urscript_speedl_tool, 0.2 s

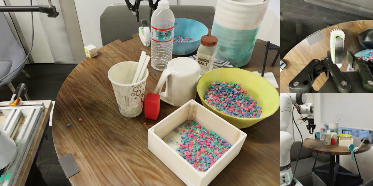R 5 324 757, -1 100 -1, 99 2 13, 42. Camera 407, -2 66 75, 100 3 0

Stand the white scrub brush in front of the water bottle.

speedl(in_tool([-0.001, -0.001, 0.044, 0.00, 0.00, 0.00]), a=5)
rq_move(134)
